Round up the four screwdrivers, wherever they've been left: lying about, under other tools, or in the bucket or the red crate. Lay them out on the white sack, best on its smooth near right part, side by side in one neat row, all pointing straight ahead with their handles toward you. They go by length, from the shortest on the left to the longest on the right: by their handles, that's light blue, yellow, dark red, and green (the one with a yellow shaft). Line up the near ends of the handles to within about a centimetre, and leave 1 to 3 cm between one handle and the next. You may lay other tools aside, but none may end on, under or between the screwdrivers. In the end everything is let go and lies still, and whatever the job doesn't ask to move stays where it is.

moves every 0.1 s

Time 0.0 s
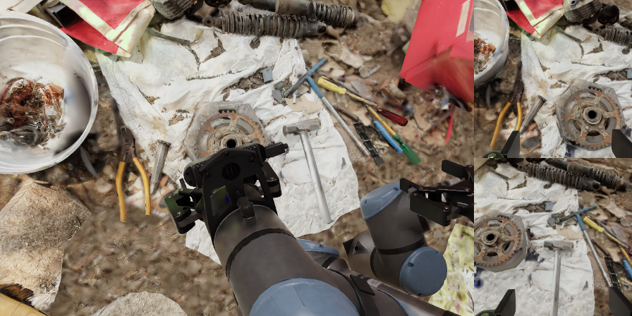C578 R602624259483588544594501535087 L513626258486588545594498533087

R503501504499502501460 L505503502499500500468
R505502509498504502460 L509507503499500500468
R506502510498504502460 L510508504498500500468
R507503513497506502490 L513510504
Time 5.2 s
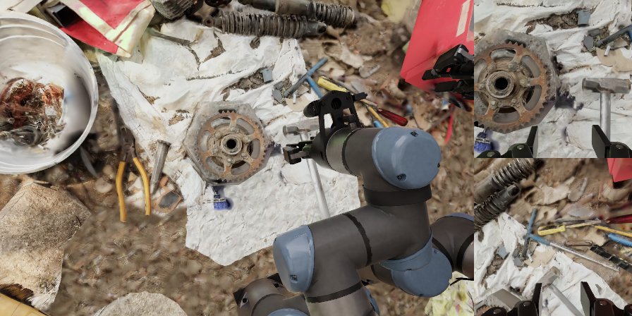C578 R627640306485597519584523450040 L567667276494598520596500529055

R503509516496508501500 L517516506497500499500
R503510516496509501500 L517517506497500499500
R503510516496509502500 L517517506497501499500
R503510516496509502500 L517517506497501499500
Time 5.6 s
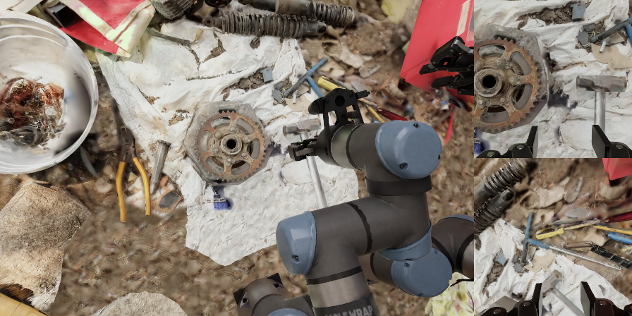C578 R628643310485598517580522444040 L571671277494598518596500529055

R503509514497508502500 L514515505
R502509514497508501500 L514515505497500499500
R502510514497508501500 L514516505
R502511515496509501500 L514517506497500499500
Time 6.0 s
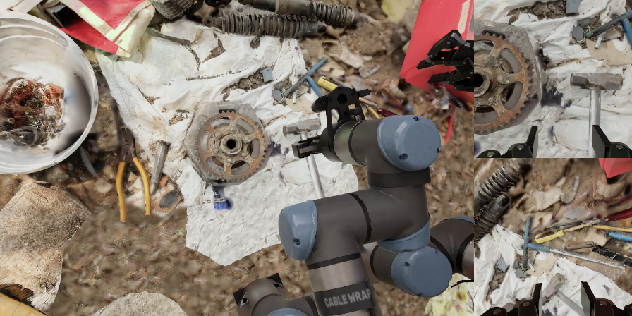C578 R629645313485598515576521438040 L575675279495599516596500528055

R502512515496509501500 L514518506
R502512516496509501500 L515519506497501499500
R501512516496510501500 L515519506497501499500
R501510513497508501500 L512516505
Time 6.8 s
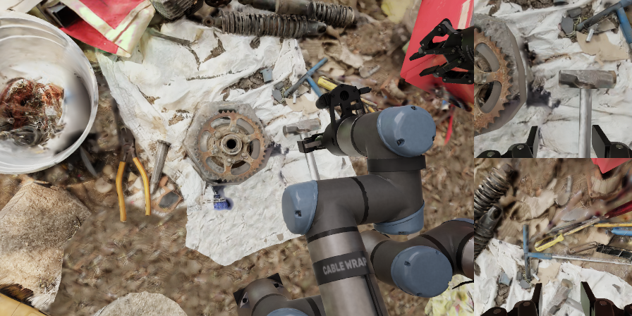C578 R629651320486598511566517426040 L581683281497599511596500527055

R500514516496510501500 L512520505497500499500
R500514516496510501500 L513520505497501499500
R499515516496510501500 L513521505497501499500
R499516516496510500500 L512521505497501499500
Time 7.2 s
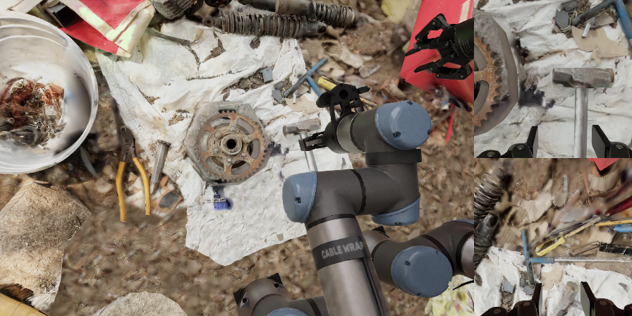C578 R629655323486599508559515421040 L584688282497600509596500527055

R498517516496510500500 L512522505497501499500
R498517516496510500500 L511522505
R498517515496510500500 L511522505497500499500
R498516515496510501500 L511521505
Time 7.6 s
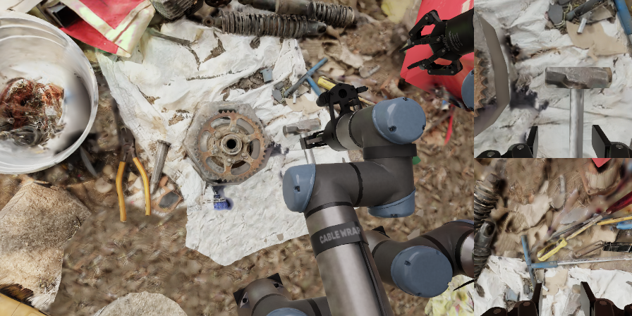C578 R629659327486599506552512416040 L587693283498600507596500526055

R498517514496510501500 L510521505497500499500
R497517515496510501500 L510522505
R497518515495510500500 L509522505497501499500
R496518515495510500500 L509522505
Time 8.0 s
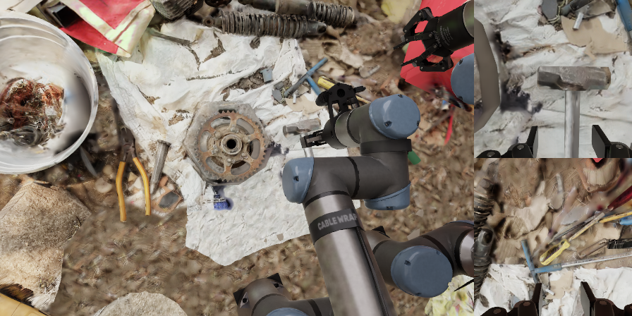C578 R628663330486599503545509411040 L589698285499600504597500526055

R496519515495510500500 L509523504497501499500
R496518514496510500500 L508521504
R496517514496509500500 L507518503
R497516513497509500500 L505515503498500499500
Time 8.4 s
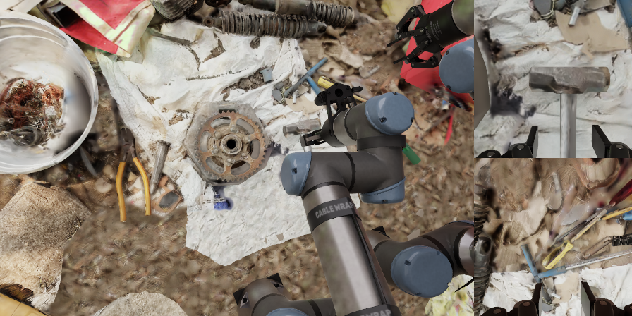C578 R627668333487599501538506408040 L591703285499600502597500525055

R497516512497509500500 L504513502
R497515512497508500500 L504511502
R497514511497507500500 L503510502
R497512510497507500500 L503509501
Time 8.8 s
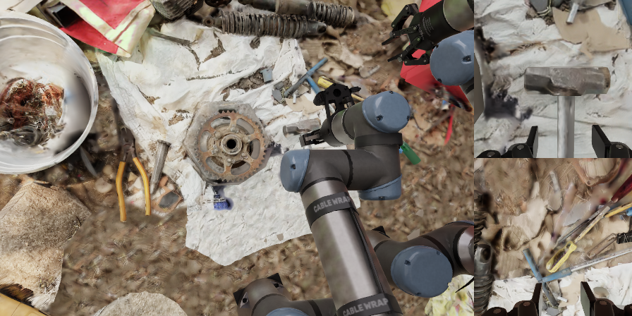C578 R627672336487599499531503405040 L592706286500600501597500526055

R497511509498506500500 L503508501499500500500
R498510508498506500500 L502507501
R498509508498505500500 L502506501
R498508507498504500500 L502505501
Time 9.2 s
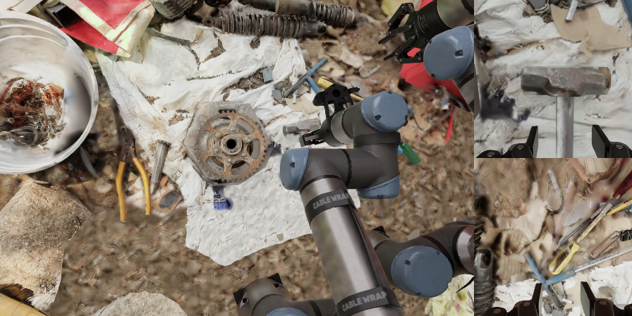C578 R626674338487599498527501404040 L592707286500600501597500525055

R499507507498504500500 L501504501
R499506506499504499500 L501502501
R499506505499503499500
R499505505499503499500
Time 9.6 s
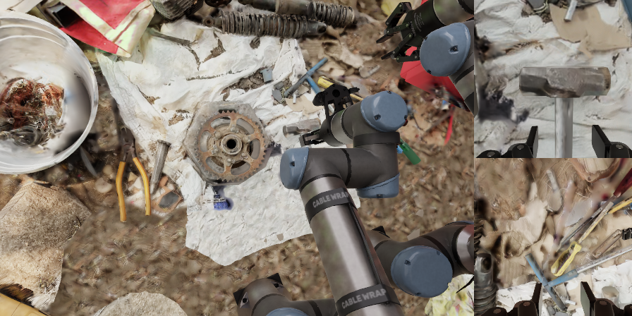C578 R626676339487599497524500403040 L593708286500600501597500525055

R499505505
R498504504499502500500
R498504504
R498503504499502500500
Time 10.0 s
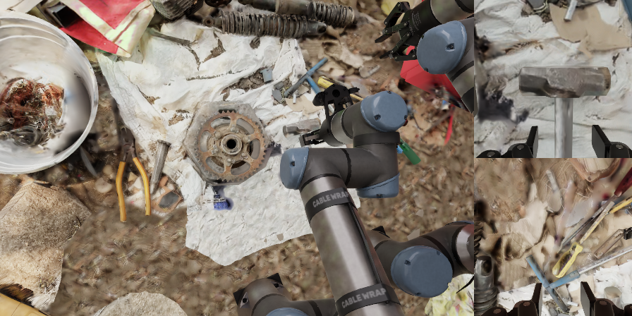C578 R626677340487599496522499403040 L593708286500600500597500526055

R499503503
R499503503499502500500
R499503503
R499503503499502500500
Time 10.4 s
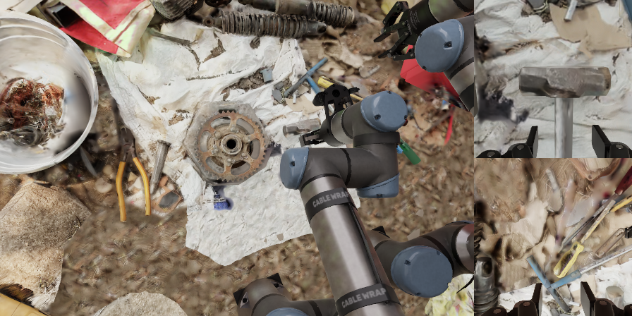C578 R625678340487599495521498402040 L593708286500600500597500526055

R499503503
R499503503499502500500
R500503503
R500503503500502500500
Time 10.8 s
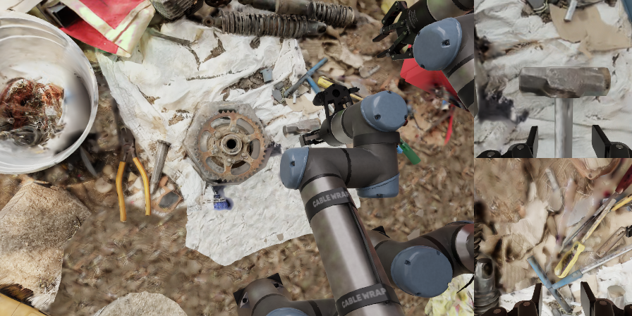C578 R625678341487599495520497402040 L593708286500600501597500526055

R500503503
R500502502
R500502502
hold
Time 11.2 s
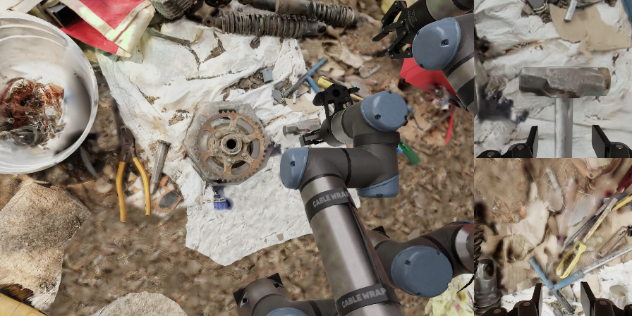C578 R625679341487599495519498402040 L593708286500600501597500526055

hold
hold
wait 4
L500506500499500500488
L501511500499500500488
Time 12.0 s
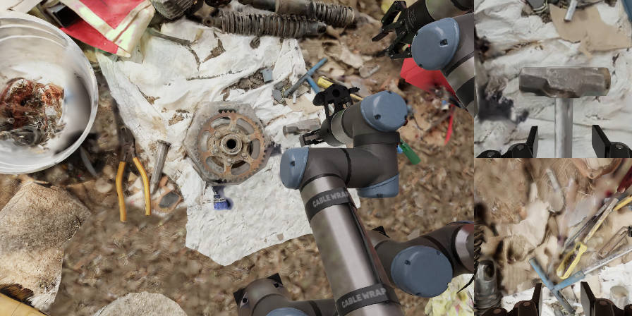C578 R625679342487599495518498402040 L593708286500600500597500526055

L501516500499501500488
L501516500
L501517499
L501516499
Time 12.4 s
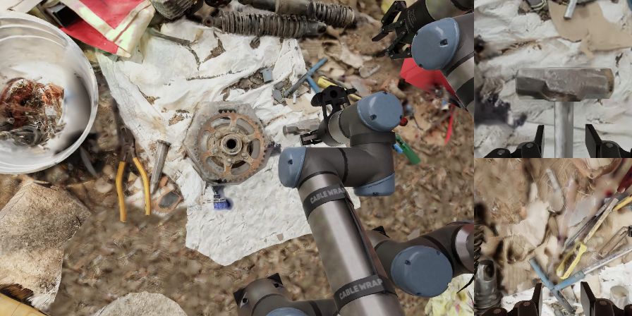C578 R625679342487599495518498402040 L593712286500600500597500525043

L501516499
L501515499
L501513499
L501512499
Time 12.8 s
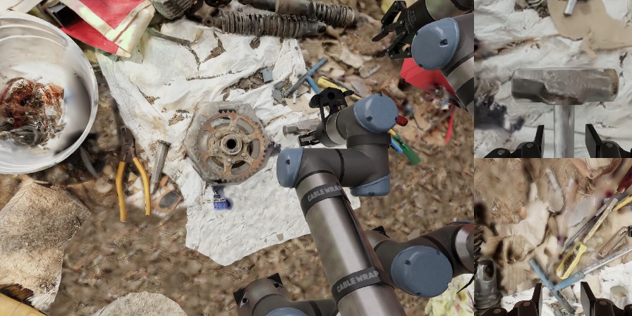C578 R625679342487599495518498402040 L593715286500600500597500525043

L501511499
L500510499
L500510499
L500509499
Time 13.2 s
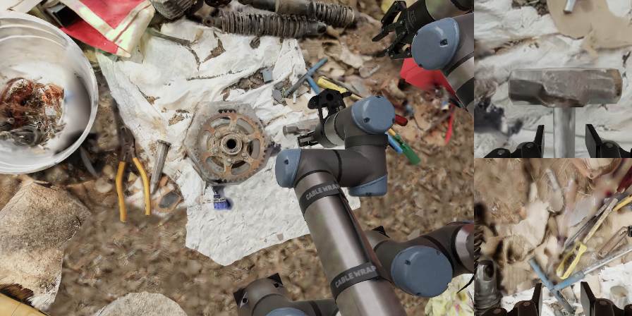C578 R625679342487599495518498402040 L593717286500600500597500525043

L500509499
L500508499
L500507499
L500507499
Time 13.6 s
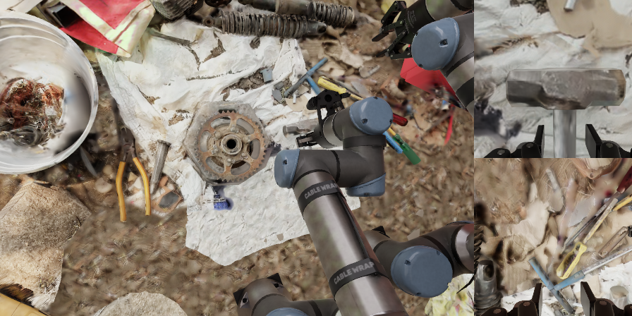C578 R625679342487599495518498402040 L593719286500600500597500525043

L500506499
L500506499
L500506499
L500505499
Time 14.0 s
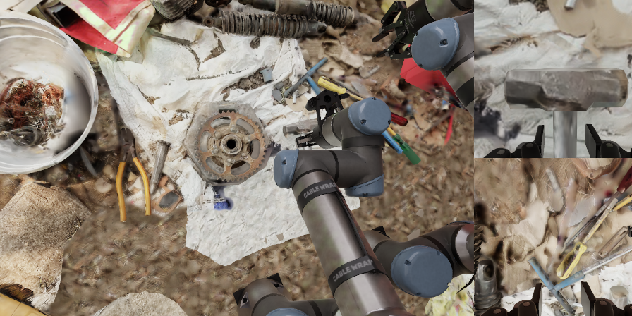C578 R625679342487599495518498402040 L593720286500600500597500525043

L500505499
L500505499
L500506500
L500506500
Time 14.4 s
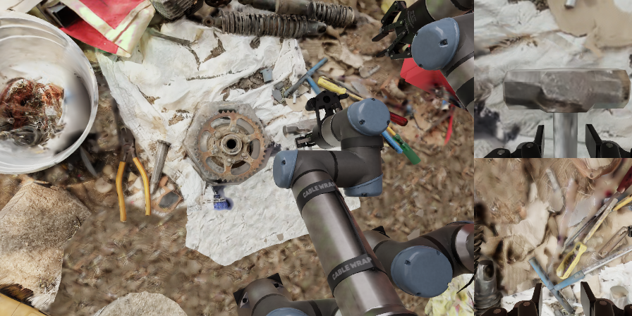C578 R625679342487599495518498402040 L593721286500600500597500525043

L500506500
L500505499
L500505499
L500503499
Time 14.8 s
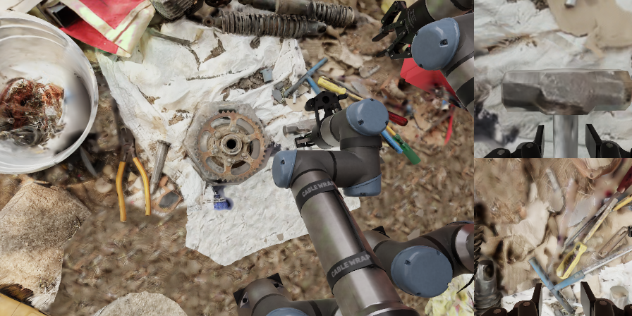C578 R625679342487599495518498402040 L593722286500600500597500525043

L500503499
L500502499
hold
hold
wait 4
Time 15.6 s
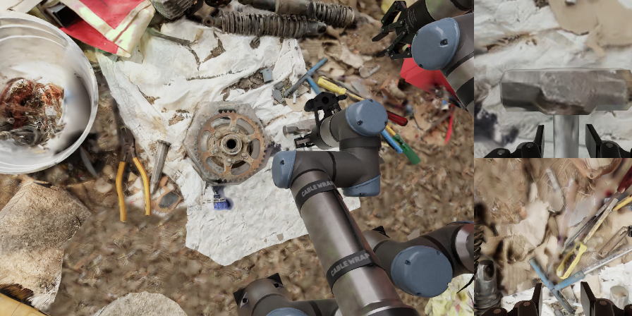C578 R625679342487599495518498402040 L593723286500600500597501525043

L500499500500500500460
L500499500500500500460
L500499500500500500460
L500498500
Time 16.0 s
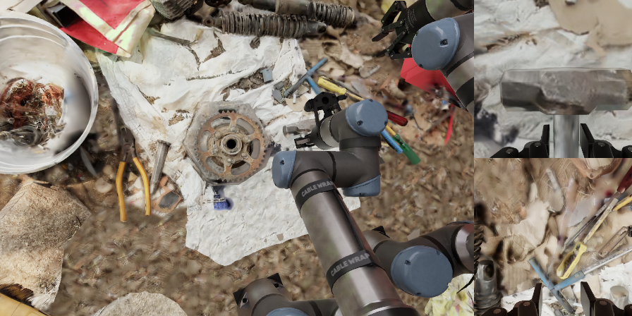C578 R625679342487599495518498402040 L593723286500600500597501525029

L500490500500500500467
L500482500500500500475
L498467500501498500475
L496453500501497500475
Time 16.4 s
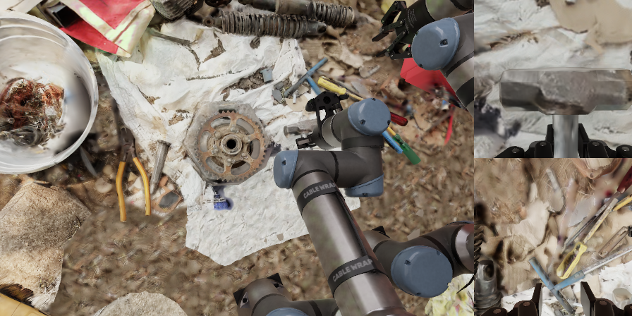C578 R625679342487599495518498402040 L593719285500600499597501525025

L488439492501492500490
L481429486501487500490
L471427476501481500490
L464429469501476500490
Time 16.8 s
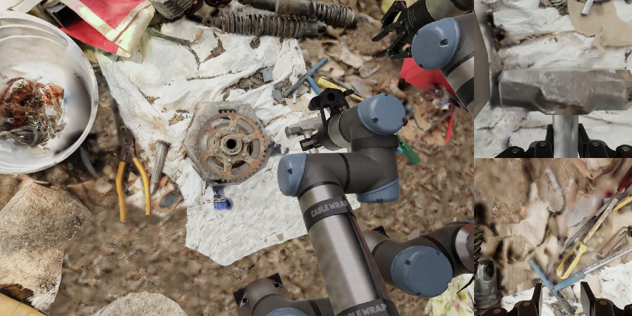C578 R625679342487599495518498402040 L589704282500600499594501534025

L458435464501472500490
L455440461501470500490
L453444458501468500490
L452448456501468500490
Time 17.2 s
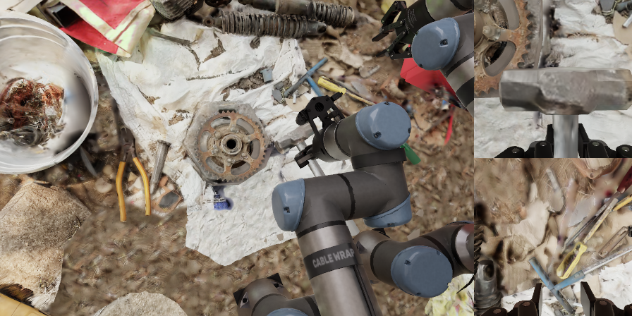C578 R625679342487599495518498402040 L578689273500600499583501556025

L452449456501467500490
L452449456501467500490
L457455461501471500490
L463460466500475500490
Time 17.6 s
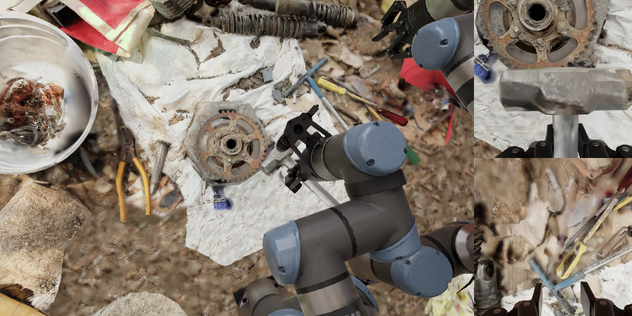C578 R625679342487599495518498402040 L566677263500600499566501576025

L474471477501482500490
L484481486501489500490
L491489493501493500490
L495493498501497500490
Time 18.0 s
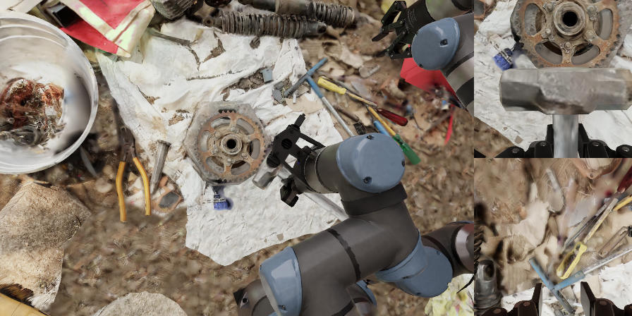C578 R625679342487599495518498402040 L562672258500600499556501583025

L498496500
L499497501
L499498501
hold
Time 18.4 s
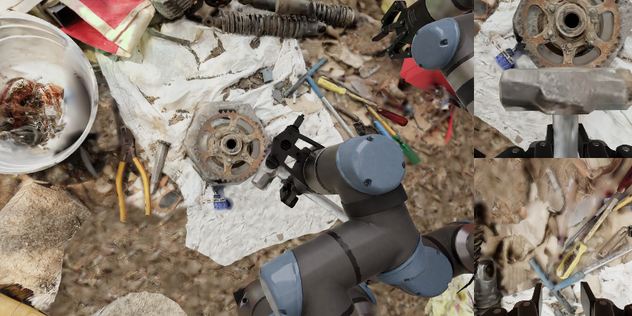C578 R625679342487599495518498402040 L561671258500600500555500583025

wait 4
L496503500500499500490
L484510500500495500490
L466521498499488500490
L444534494499481500490
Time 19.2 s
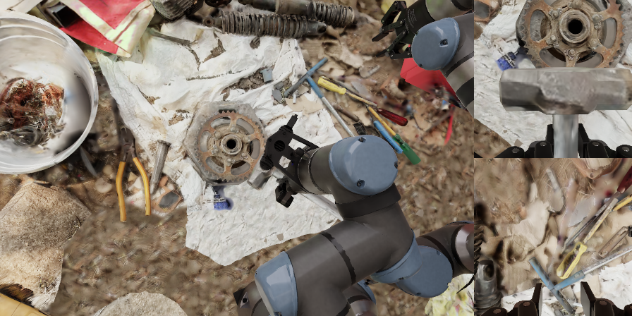C578 R625679342487599495518498402040 L557673259500600501552500585025

L424547487499474500490
L407557476499468500490
L397566463499463500490
L419553466500470499490
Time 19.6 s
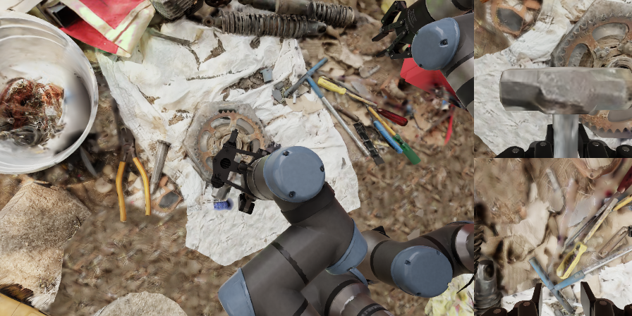C578 R625679342487599495518498402040 L536685255499600500530500596025

L419556455500468499490
L422558444500466499490
L423562432500463499490
L428564422500461500490
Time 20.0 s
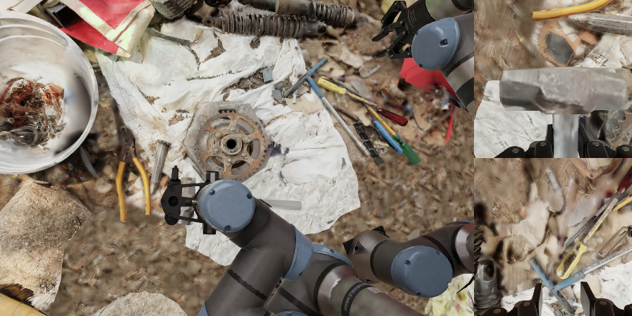C578 R625679342487599495518498402040 L516699243500600500502500600025

L438560420500462500490
L452554424500466500490
L466544434499471499490
L478533450499478499490
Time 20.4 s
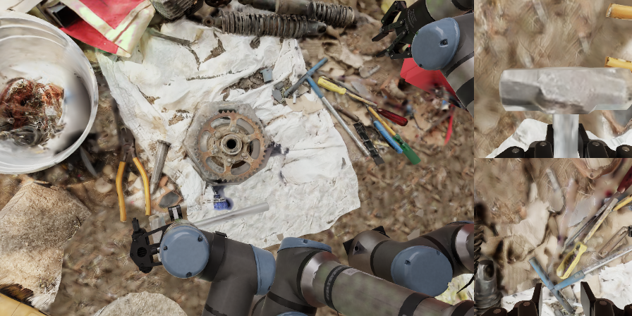C578 R625679342487599495518498402040 L503712225499600500473499596025

L488522467499486499490
L495513480500492499490
L498507489500496499490
L500504494
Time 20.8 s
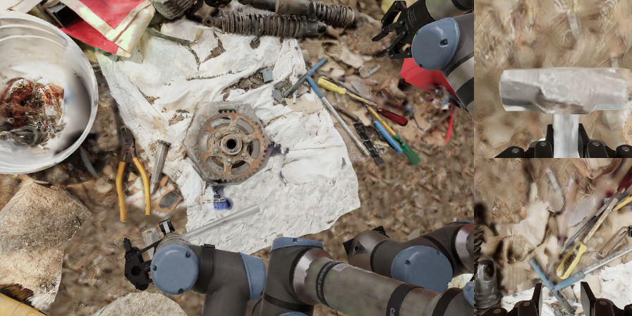C578 R625679342487599495518498402040 L500715219500600500464500593025

L501503497
L502502499
L502502499
L502501500
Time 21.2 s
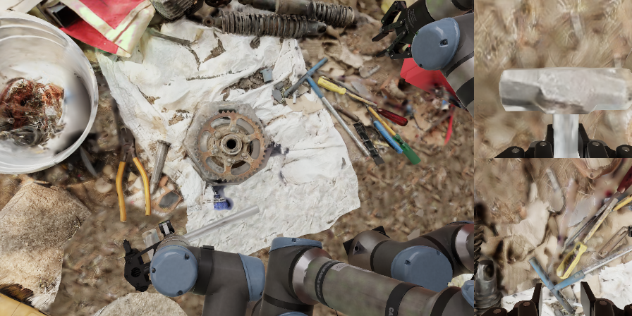C578 R625679342487599495518498402040 L500716219500600500464500593025

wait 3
L500502500
L500505500
L500506500
L499507500
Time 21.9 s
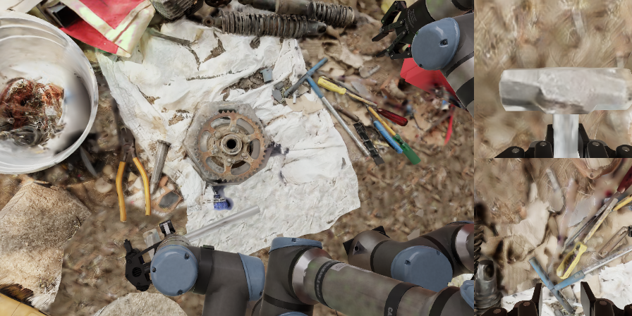C578 R625679342487599495518498402040 L501717219501600500464500593025

L499507500
L499507500
L499506500
L499506500
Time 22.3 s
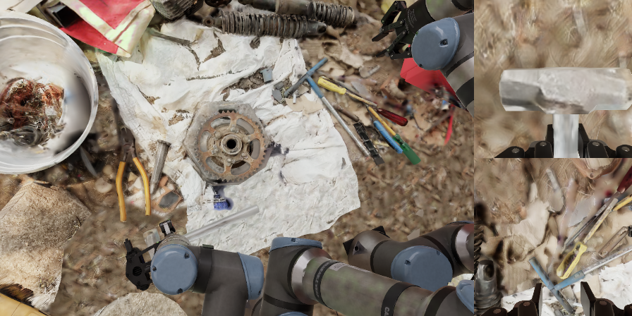C578 R625679342487599495518498402040 L501719219501600500464500593025

L499505500
L499504500
L499504500
L499504500
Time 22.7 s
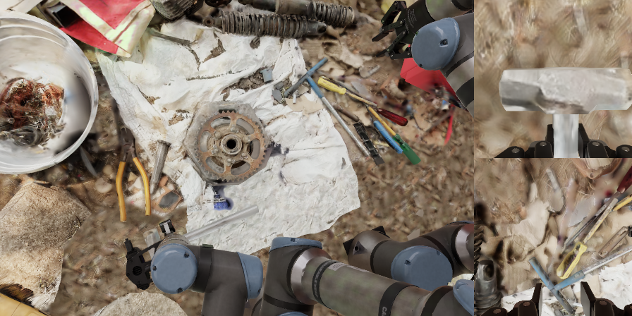C578 R625679342487599495518498402040 L501720219501600500464500593025

L499504500
L499504500
L499504500
L499504500
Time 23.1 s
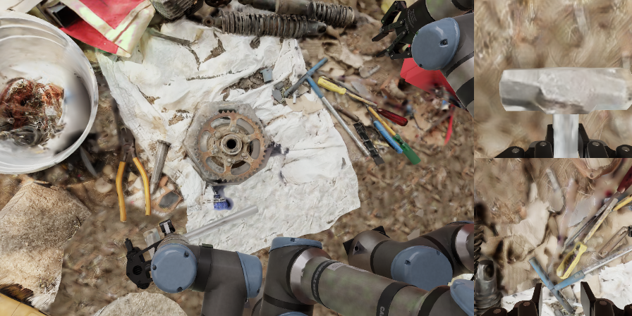C578 R625679342487599495518498402040 L500721219501600500464500593025

L499504500
L499504500
L499504500
L499503500
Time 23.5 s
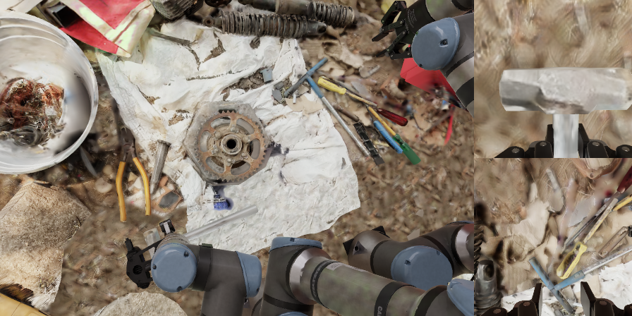C578 R625679342487599495518498402040 L500722219501600500464500593025

hold
hold
hold
hold
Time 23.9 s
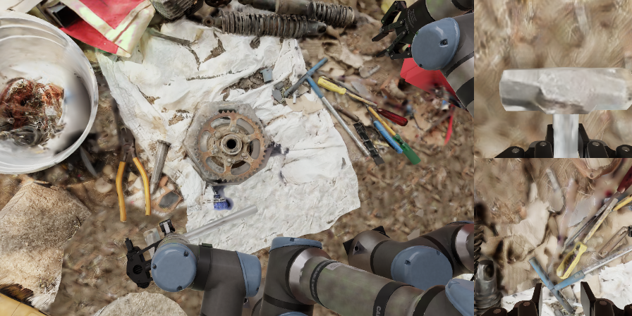C578 R625679342487599495518498402040 L500722219501600500464500593025

hold
L500499500500500501517
L500498500500500501517
L500498500500500500517
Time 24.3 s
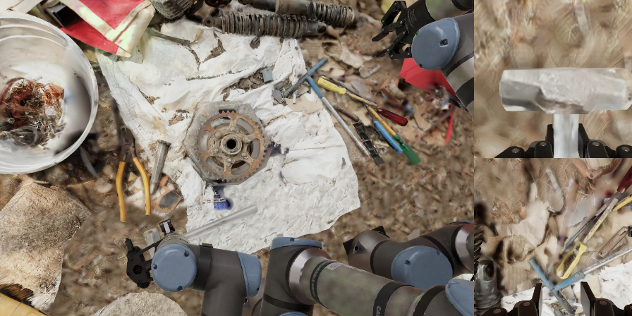C578 R625679342487599495518498402040 L500722219500600500464500593026

L500497500500500500517
L500489500500500500515
L500482500
L497467500
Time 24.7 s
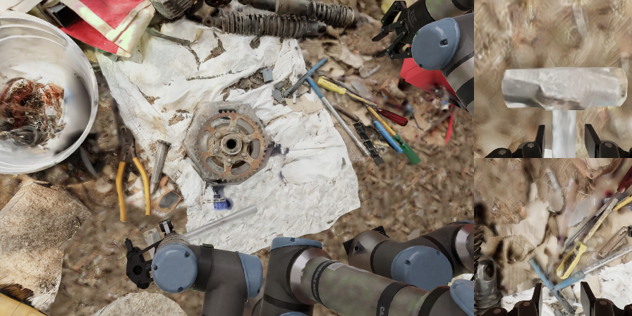C578 R625679342487599495518498402040 L500720219500600500464500593042

L493455499500500499500
L481442498501501497500
L469433497502502495500
L455430495503503493500
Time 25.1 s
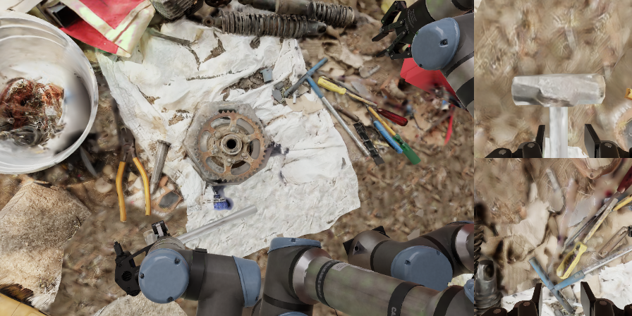C578 R625679342487599495518498402040 L496707219502600501465500594042

L444430494503503491500
L454448495503503493500
L450450495503503492500
L447450494504503492500
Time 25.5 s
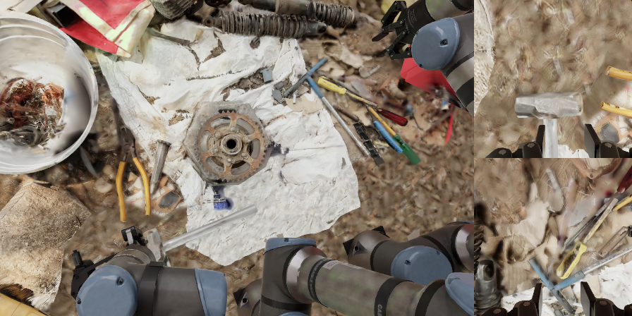C578 R625679342487599495518498402040 L483693218508600503467500594042

L440446494504504491500
L434441493504504490500
L431439493505504490500
L447453495504503492500
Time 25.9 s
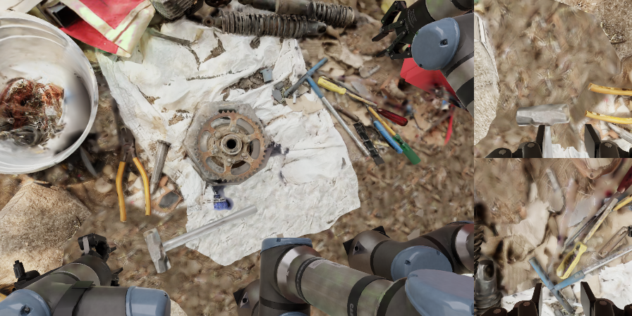C578 R625679342487599495518498402040 L468679216516599506470499595042

L446453495504503492500
L453459495503503493500
L455460495503503493500
L467471496502502495500
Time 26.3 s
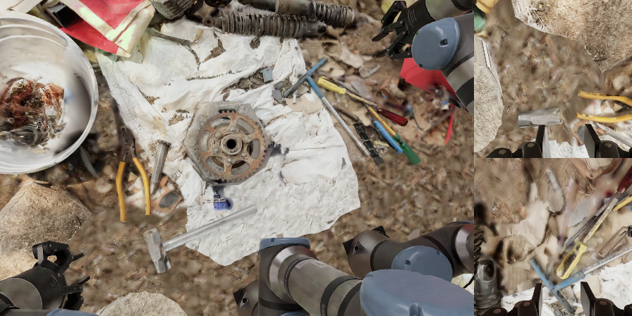C578 R625679342487599495518498402040 L456669215522597508472498596042

L478480497502502496500
L488489499
L494495499
L498498500
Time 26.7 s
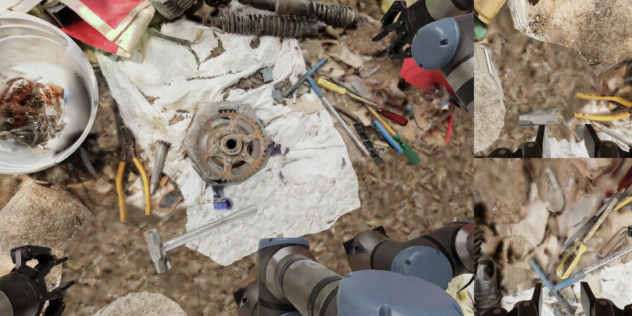C578 R625679342487599495518498402040 L452665215524597509474498596042

hold
hold
hold
hold
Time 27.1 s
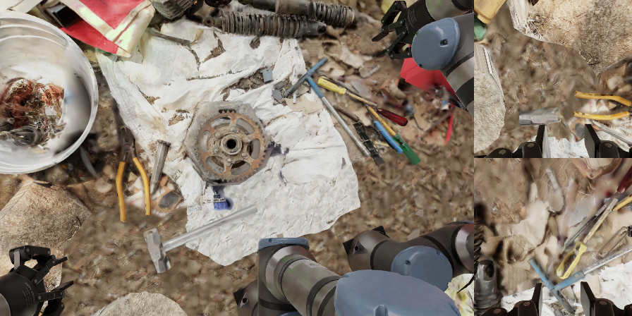C578 R625679342487599495518498402040 L452665215525597509474498596042

hold
R499503499499502500500
R497511498499505499500
R493524495499510497500
R489539492499515495500
R486552488499521494500
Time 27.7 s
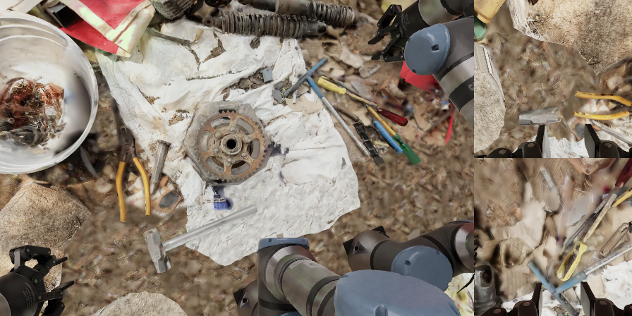C578 R624684341489599495511497401040 L452665215525596509474498596042

R484561484499525493500
R484567480500528492500
R484569477501530492500
R486566475501530492500
